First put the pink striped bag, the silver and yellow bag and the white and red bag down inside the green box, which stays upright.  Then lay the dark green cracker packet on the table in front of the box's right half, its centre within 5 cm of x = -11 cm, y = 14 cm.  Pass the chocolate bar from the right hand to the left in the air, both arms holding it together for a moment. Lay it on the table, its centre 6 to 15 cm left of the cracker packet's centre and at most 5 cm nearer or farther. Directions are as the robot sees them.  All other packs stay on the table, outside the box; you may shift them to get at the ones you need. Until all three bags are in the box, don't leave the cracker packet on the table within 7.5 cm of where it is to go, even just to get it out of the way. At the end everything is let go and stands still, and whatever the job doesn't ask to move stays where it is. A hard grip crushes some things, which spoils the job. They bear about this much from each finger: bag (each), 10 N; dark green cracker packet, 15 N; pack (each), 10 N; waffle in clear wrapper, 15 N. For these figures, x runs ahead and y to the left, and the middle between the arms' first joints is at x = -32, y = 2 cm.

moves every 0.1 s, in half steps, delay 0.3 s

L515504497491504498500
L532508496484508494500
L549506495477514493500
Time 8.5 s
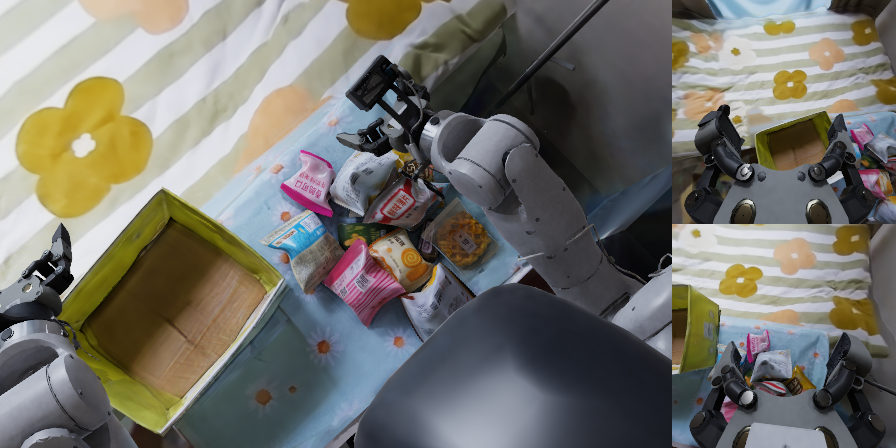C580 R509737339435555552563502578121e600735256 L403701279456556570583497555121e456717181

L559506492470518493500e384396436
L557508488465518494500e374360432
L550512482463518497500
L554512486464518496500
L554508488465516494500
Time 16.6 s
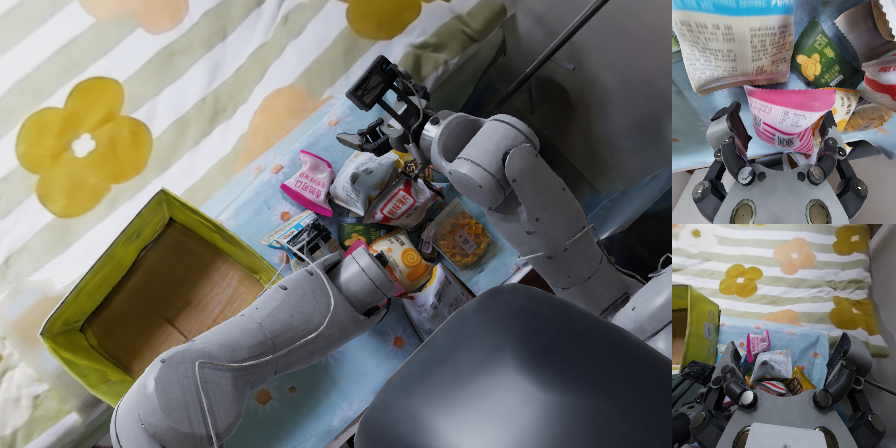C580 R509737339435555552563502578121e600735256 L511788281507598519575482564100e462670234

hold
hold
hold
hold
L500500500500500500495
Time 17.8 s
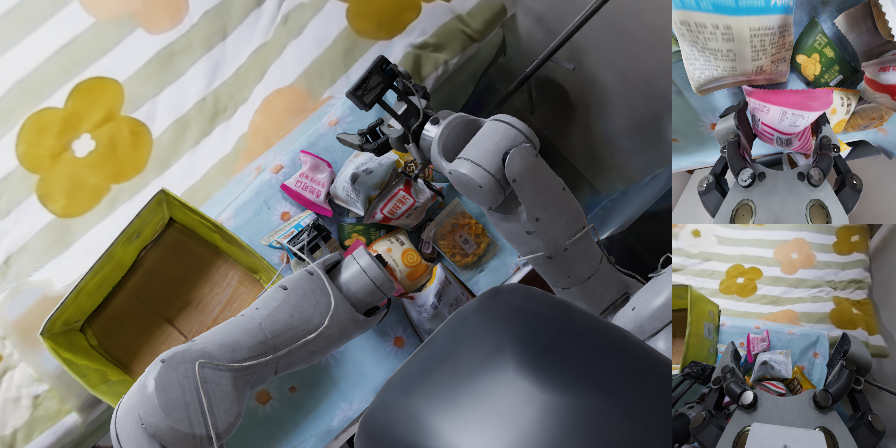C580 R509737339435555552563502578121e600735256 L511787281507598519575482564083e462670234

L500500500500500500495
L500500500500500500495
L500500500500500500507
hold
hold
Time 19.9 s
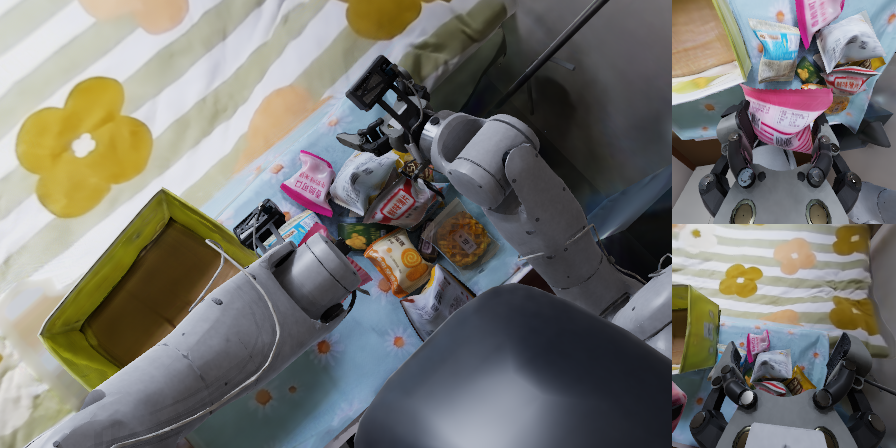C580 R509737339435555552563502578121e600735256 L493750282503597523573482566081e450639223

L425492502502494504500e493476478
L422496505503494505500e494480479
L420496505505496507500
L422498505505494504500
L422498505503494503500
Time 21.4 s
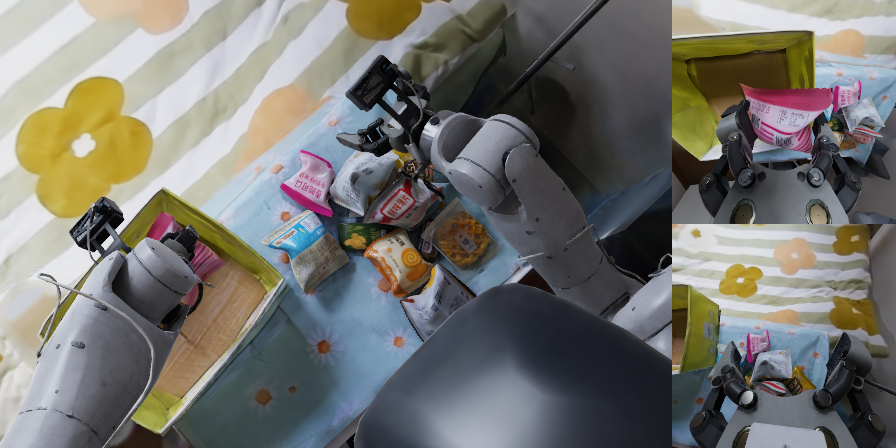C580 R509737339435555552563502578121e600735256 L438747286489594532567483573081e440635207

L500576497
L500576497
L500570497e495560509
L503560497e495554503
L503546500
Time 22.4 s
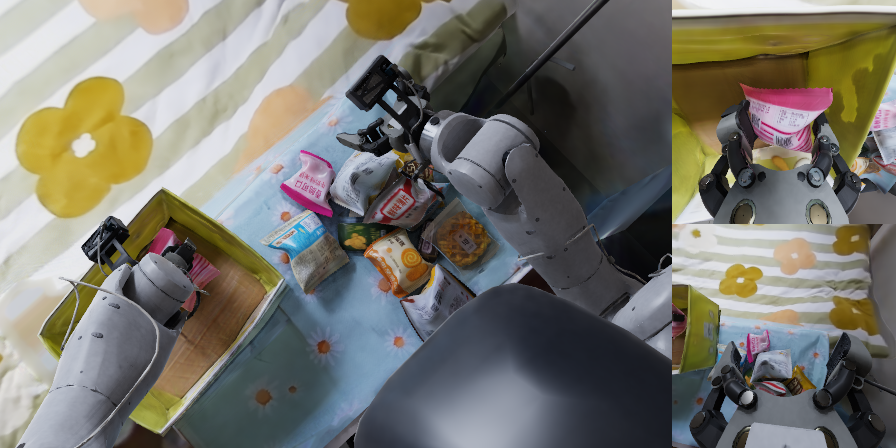C580 R509737339435555552563502578121e600735256 L433775285489594531566483574081e438656212

L500516500
L500516500
L500516500
L500516500
L500510500
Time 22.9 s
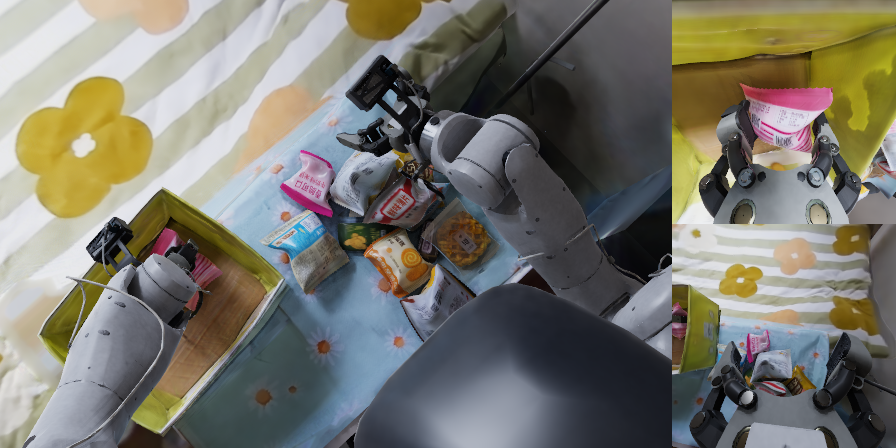C580 R509737339435555552563502578121e600735256 L433779286489594532566483573081e438660213

L500504500
hold
hold
hold
L499500502502500501516
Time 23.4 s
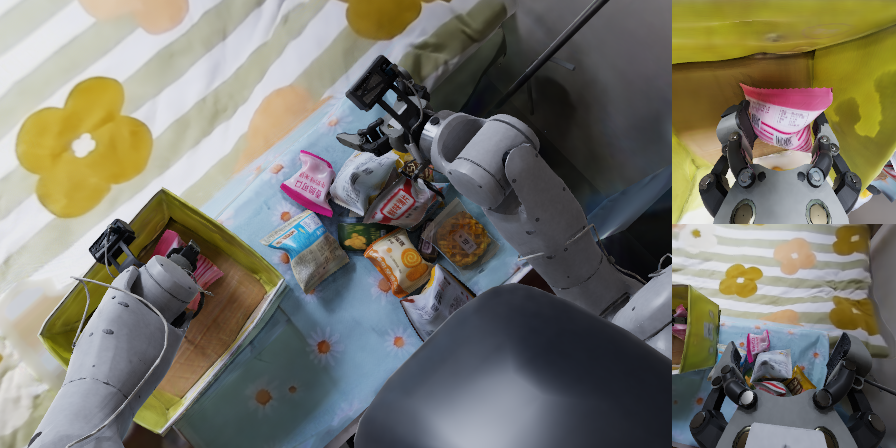C580 R509737339435555552563502578121e600735256 L433782286489594532566483573081e439662214

L499500502502500501516
L501502498500500500511
hold
hold
hold
hold
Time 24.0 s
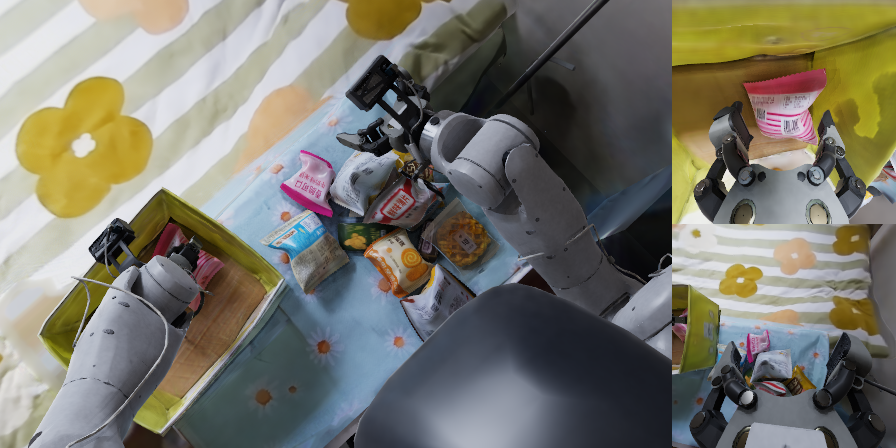C580 R509737339435555552563502578121e600735256 L433782286488594532566483573096e439662214

L500472500
L500446500
L496410505
L498390506
L510386506e484434457
L521392502502502501500e486444454
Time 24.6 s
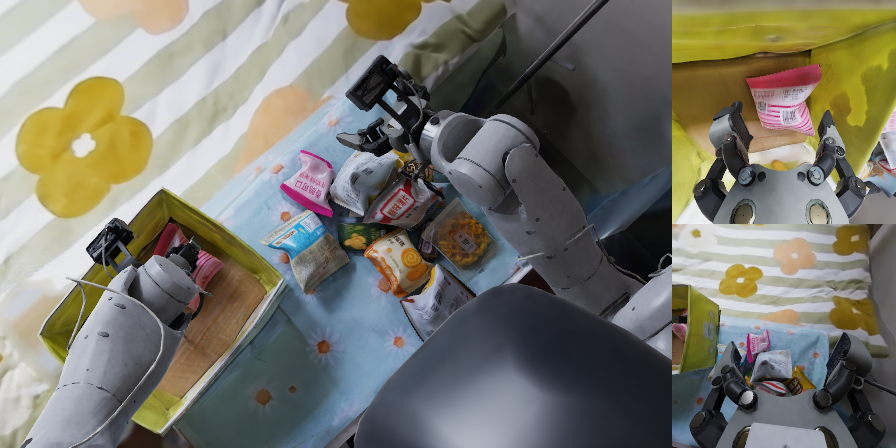C580 R509737339435555552563502578121e600735256 L434778285489594532566483573096e438658213

L544428498502520501500
L552456497502534504500
L563486488498538506505
L567496489498538506506
L573500486496538505506
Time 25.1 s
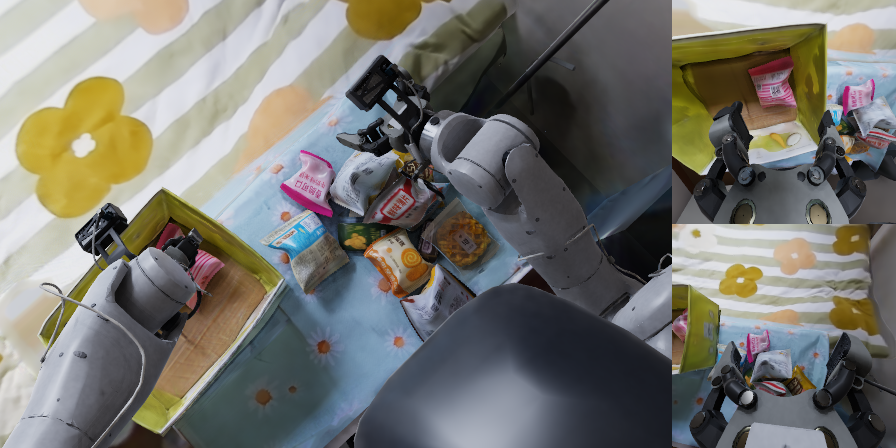C580 R509737339435555552563502578121e600735256 L440754285490594533572484567096e436643205

L570500486498536506500
L571502487498536506500e508496512
L573502486498536506500e508498512
L577502487497536503505
L577502487497538503505
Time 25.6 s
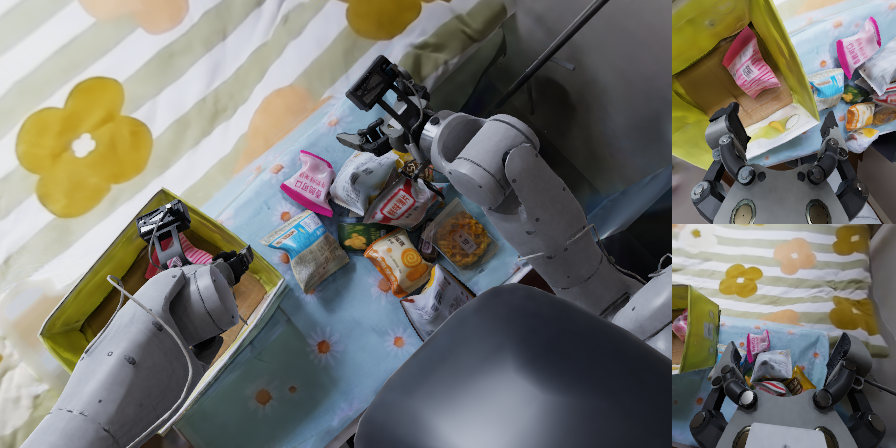C580 R509737339435555552563502578121e600735256 L457753281496594533591490540103e439638208

L572500490498536506506
L571502487498536506500
L574502487498538506500
L574500487498538506500e521500525
L573500488499538504505e521502525
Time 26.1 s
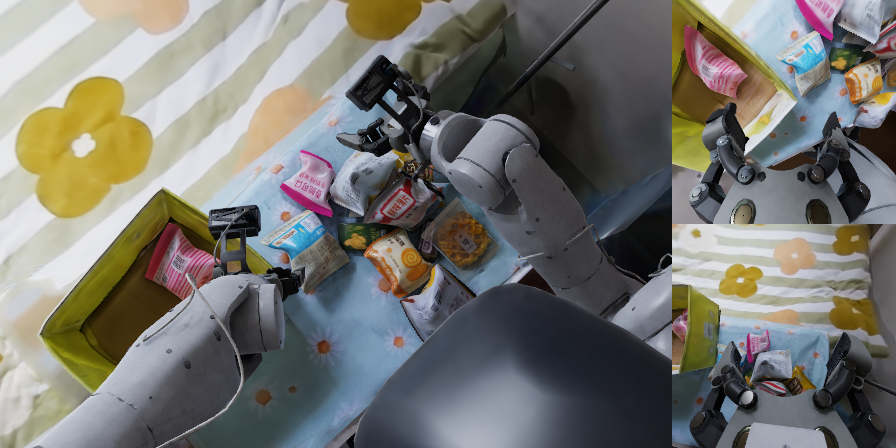C580 R509737339435555552563502578121e600735256 L474754278502595531599494512108e442637213

L576502488499536504505
L575504485498536506505
L574502487498538506500
L573504488498540506500
L573506488499540504500e538506532
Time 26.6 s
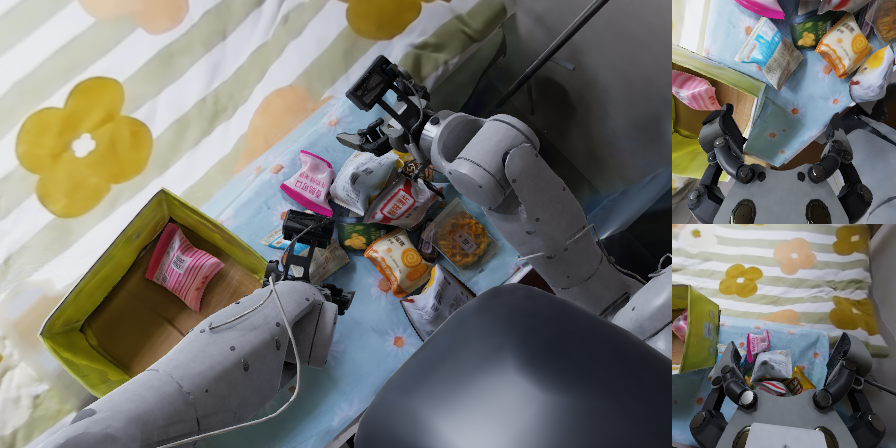C580 R509737339435555552563502578121e600735256 L494756273508596527597499476115e450636221

L572508490499536504505e534514531
L572512490497532503505
L573516491497526503500
L572520493500518503500
L572524493500516503500
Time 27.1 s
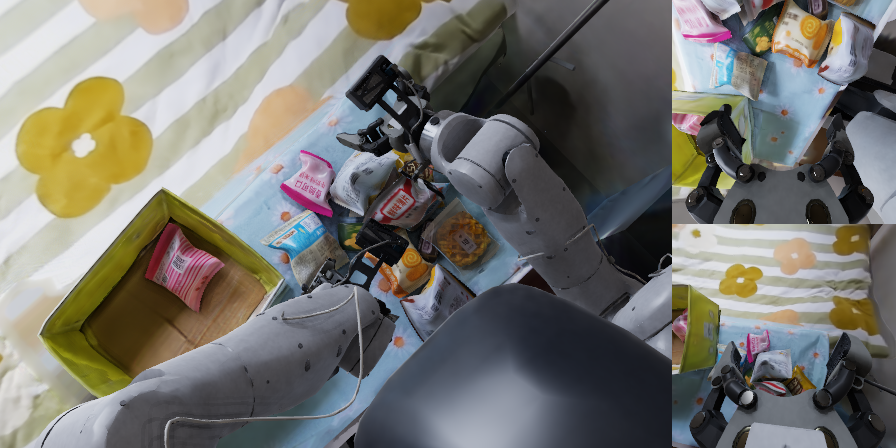C580 R509737339435555552563502578121e600735256 L510757270511597523585502448118e459636229

L572526493499518502500e526550528
L565526495499516502500e519556521
L558522494498510499500
L546518495500510500500
L526510501502506501500
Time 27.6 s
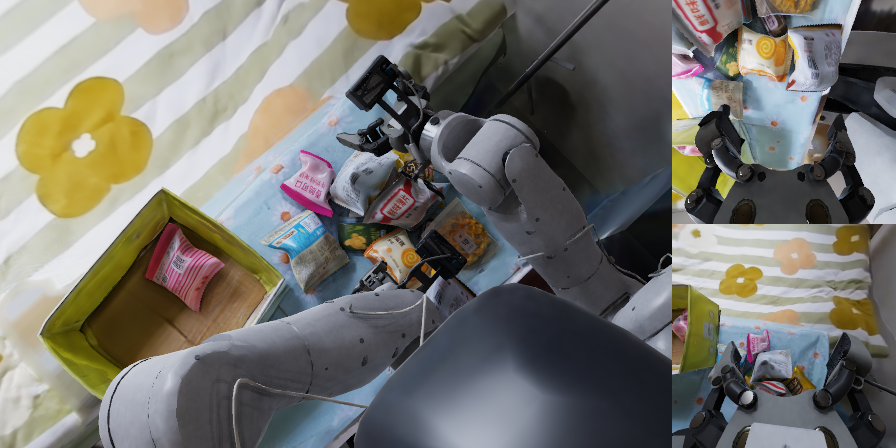C580 R509737339435555552563502578121e600735256 L527763268512597519573504432120e469643237

L520508501500504500500e493536502
L518508500500504500500e487542500
L525508498498502499500
L518506500500504500500
L517506501e497528500
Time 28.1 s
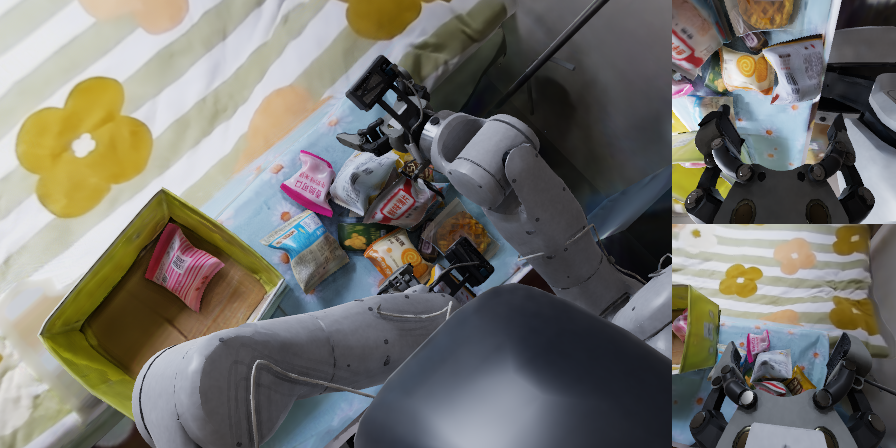C580 R509737339435555552563502578121e600735256 L537767266513598518567504426120e473652240

L516506500500504500500e491534498
L517506499
L514504502500502500500
L510502503
L506500502e490520497
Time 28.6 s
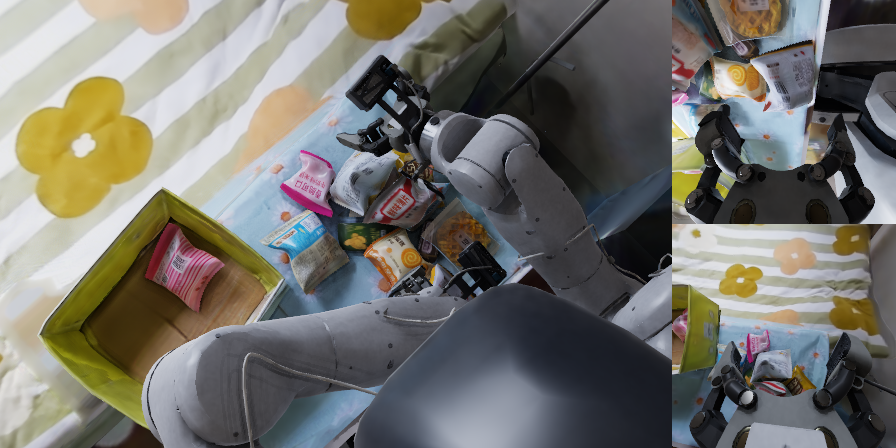C580 R509737339435555552563502578121e600735256 L541769265513598517565504424120e473658240

Le487520494
hold
hold
L499498504
L499498504
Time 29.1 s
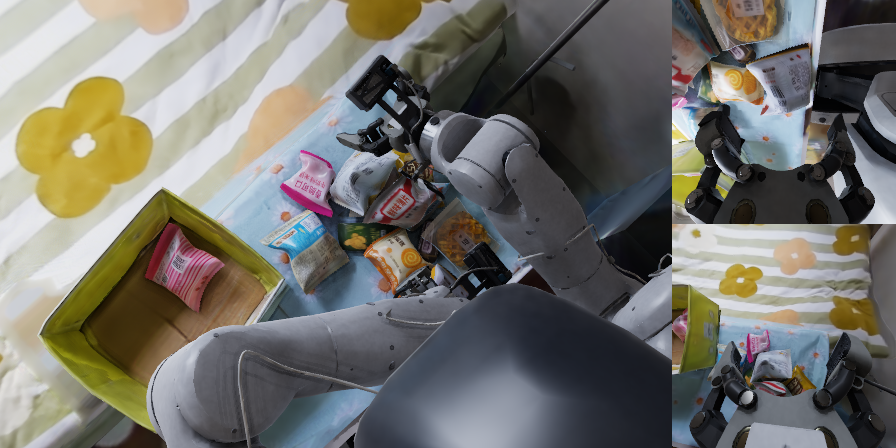C580 R509737339435555552563502578121e600735256 L543770265513598516564504423120e472662240

hold
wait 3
L502514501500496500500
L503526503498494499500
L507544498498494499500
L508552499498492499500e498568490
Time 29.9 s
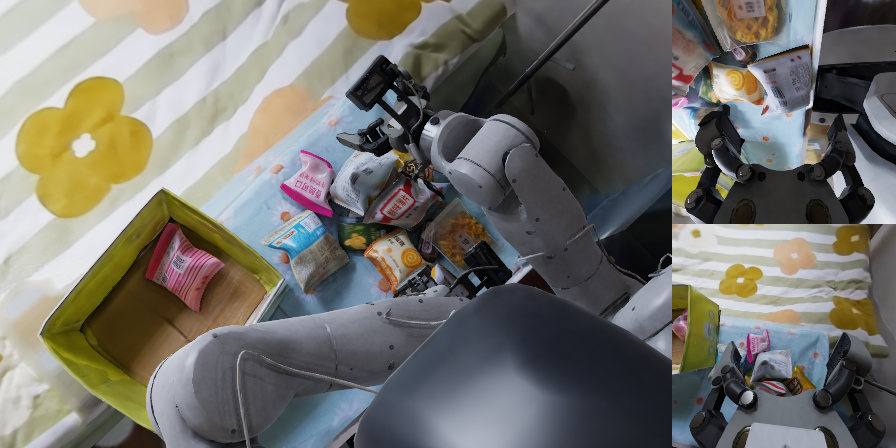C580 R509737339435555552563502578121e600735256 L543770266513598517565505424120e472663240

L508536496e490562487
L508530496
L509530502
L507532501
L505520497e496536489
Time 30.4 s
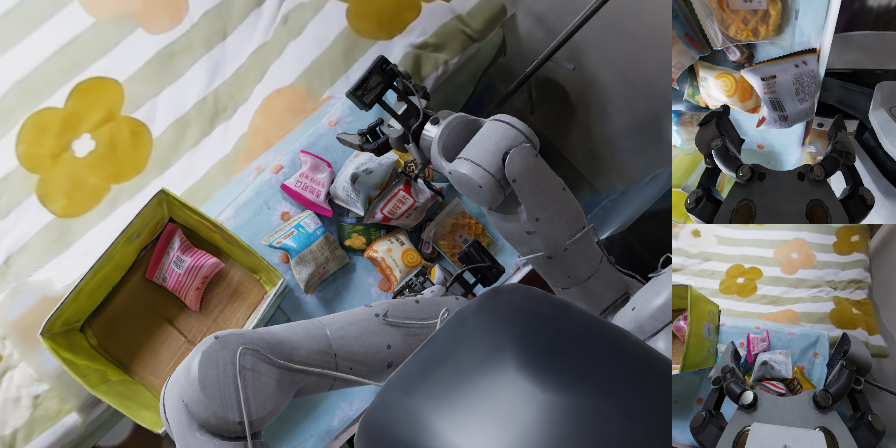C580 R509737339435555552563502578121e600735256 L544779267512598517569504427120e472673239

L505516497e492538485
L507516498
L507516498
L506516500
L507516498e498530487
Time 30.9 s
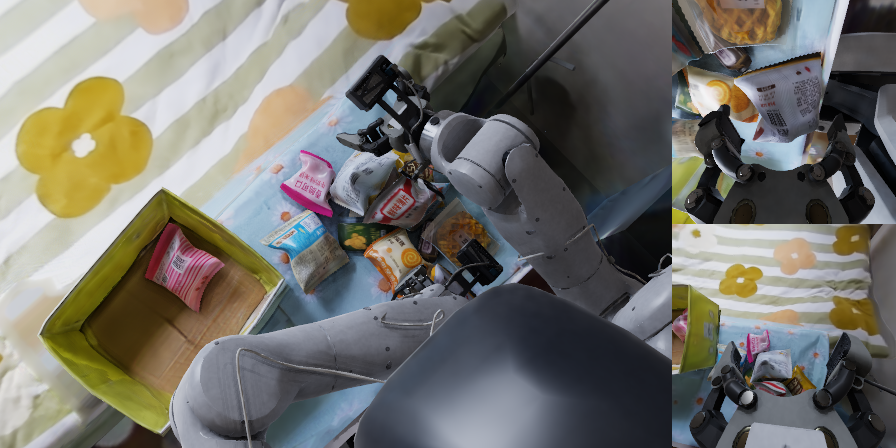C580 R509737339435555552563502578121e600735256 L545784268512598517569504428120e472680237

L506516500e496534486
L505512497
L504506495498500499495
L503502497498500499495
L503502497498500499494
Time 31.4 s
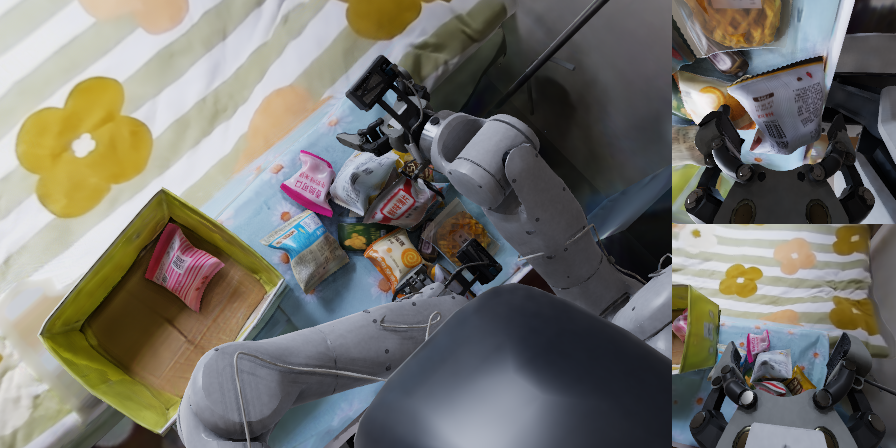C580 R509737339435555552563502578121e600735256 L545788269513598517569504427120e473685235

L501502498500500500494
L501502496500500500494
L501502496500500500494
L501502496500500500494
L500500500500500500494
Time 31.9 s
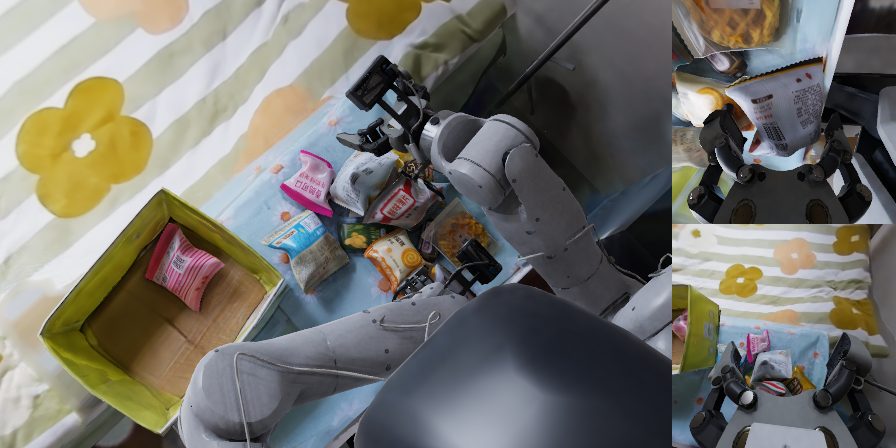C580 R509737339435555552563502578121e600735256 L545788269513598517569504428112e473686235

L500500500500500500494
L500500500500500500494
hold
hold
hold
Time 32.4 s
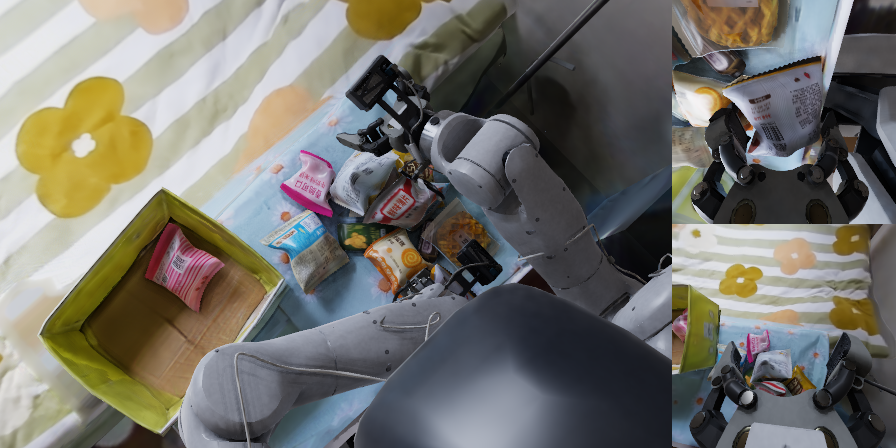C580 R509737339435555552563502578121e600735256 L546788268513598517569503428102e473686235

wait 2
L500500500500500500495
L500500500500500500495
L500500500500500500494
L500500500500500500494
L500500500500500500494
